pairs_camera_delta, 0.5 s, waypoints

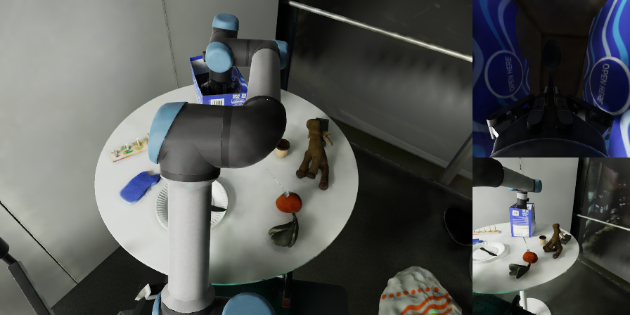R -65 -194 1157, -12 69 71, 95 -13 29, 13. Camera 870, 0 -67 -75

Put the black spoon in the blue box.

position x=+0 y=+28 z=+31 rotation rx=+0.6 ry=+1.5 rz=-0.8 grip=-13
